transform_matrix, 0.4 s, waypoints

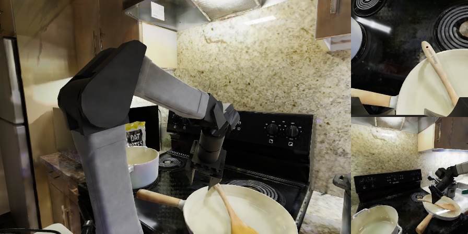R 311 45 110, 43 43 -79, 44 -87 -23, 48. Camera -139 -260 386, 74 65 -14, 66 -75 -3
matrix: 0.788 0.441 0.431 0.311 0.249 -0.867 0.431 0.045 0.563 -0.233 -0.793 0.110; gripper: 0.048

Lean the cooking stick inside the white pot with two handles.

matrix: 0.496 0.776 0.390 0.340 0.594 -0.631 0.500 -0.040 0.633 -0.016 -0.774 0.097; gripper: 0.049
